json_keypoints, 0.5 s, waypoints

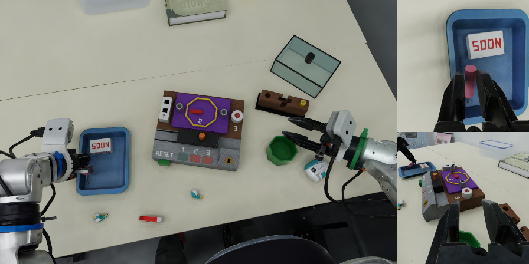R 273 -190 125, 64 73 -26, 75 -66 1, 23. L 336 250 39, 34 -21 -92, -25 -96 13, 11. Camera 104 41 686, 34 -8 -94, -23 -97 0
{"right": {"points": [196.6, -277.4, 156.4, 256.5, -175.8, 125.3, 289.2, -204.3, 125.5]}, "left": {"points": [295.0, 275.4, 149.0, 332.0, 235.1, 41.1, 339.7, 265.2, 37.0]}}

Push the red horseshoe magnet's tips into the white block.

{"right": {"points": [197.0, -276.8, 156.7, 256.5, -174.9, 125.5, 289.9, -204.0, 125.7]}, "left": {"points": [294.7, 276.2, 153.9, 329.5, 228.2, 47.0, 340.9, 273.3, 40.8]}}
